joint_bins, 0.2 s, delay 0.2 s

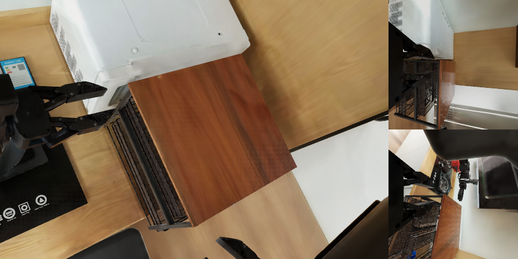R joints 87 -27 7 -119 12 -49 -12, 67 -139 239, 88 41 -26, 42 -91 0, 43. L joints -12 28 -25 -98 22 5 -61, 399 -28 250, 6 -99 -14, -100 -6 0, 38. Camera 197 153 817, 16 -51 -85, -36 -83 43

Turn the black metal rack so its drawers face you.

done
